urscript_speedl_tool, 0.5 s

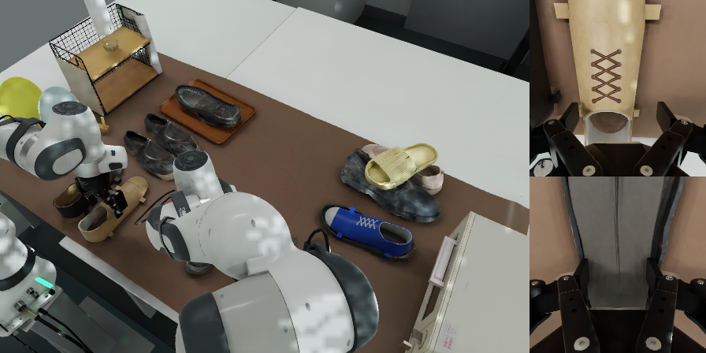R -144 934 480, 0 100 0, 87 0 -50, 58. L -438 907 558, -5 99 -15, 89 -2 -45, 87. Camera 965, 0 80 60, 100 -1 0

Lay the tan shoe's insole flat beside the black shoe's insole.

speedl(in_tool([0.000, 0.000, -0.068, 0.00, 0.00, 0.00]), a=5) # right
rq_move(202) # right
speedl(in_tool([-0.002, -0.001, -0.054, 0.00, 0.00, 0.01]), a=5) # left
rq_move(0) # left
